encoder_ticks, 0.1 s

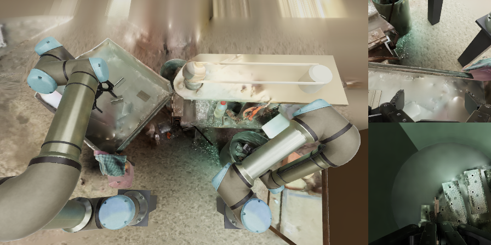R joints 37 -22 138 -197 -85 75, 291 -391 180, -2 17 -99, 78 -61 -12, 3. L joints 97 -83 97 -88 -109 -48, 443 362 703, -24 -35 -91, -85 53 3, 88. Camera 77 0 1461, 35 2 -94, 2 -100 -1
2467,1795,3618,-196,1079,2906,3,3151,1103,3154,1052,813,1500,88

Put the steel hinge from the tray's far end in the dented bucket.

2468,1801,3615,-200,1079,2907,0,3151,1103,3154,1052,813,1500,88
